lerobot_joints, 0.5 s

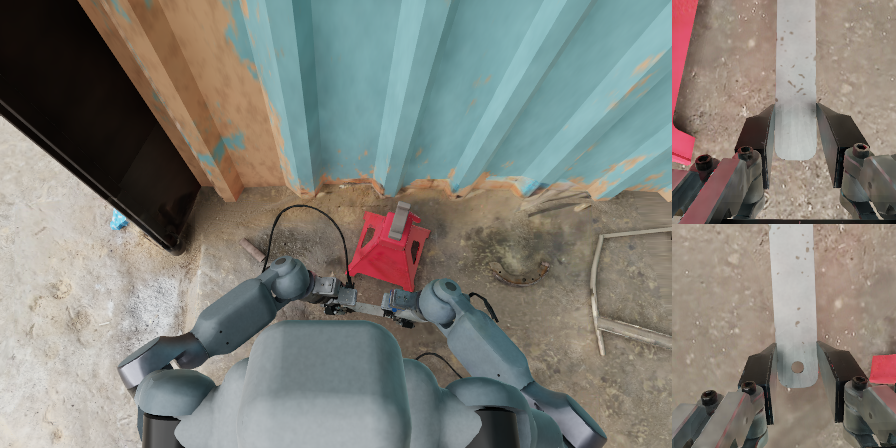R joints -71 51 -4 101 -29 -34 -55, 249 -166 76, 4 24 -97, 99 -17 0, 27. L joints 50 -64 25 -87 19 21 52, 268 -51 80, -8 -54 -84, -99 14 0, 27. Camera 46 -10 1537, 30 1 -95, 1 -100 0
{"right_j1.pos": -70.6, "right_j2.pos": 50.6, "right_j3.pos": -3.6, "right_j4.pos": 101.0, "right_j5.pos": -28.6, "right_j6.pos": -34.2, "right_j7.pos": -54.9, "right_grip.pos": 26, "left_j1.pos": 50.4, "left_j2.pos": -63.6, "left_j3.pos": 24.8, "left_j4.pos": -86.6, "left_j5.pos": 18.9, "left_j6.pos": 21.1, "left_j7.pos": 52.4, "left_grip.pos": 26}

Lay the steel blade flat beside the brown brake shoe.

{"right_j1.pos": -71.1, "right_j2.pos": 50.9, "right_j3.pos": -2.9, "right_j4.pos": 101.0, "right_j5.pos": -29.3, "right_j6.pos": -33.8, "right_j7.pos": -55.4, "right_grip.pos": 0, "left_j1.pos": 50.4, "left_j2.pos": -63.6, "left_j3.pos": 24.8, "left_j4.pos": -86.6, "left_j5.pos": 19.0, "left_j6.pos": 21.1, "left_j7.pos": 52.4, "left_grip.pos": 55}
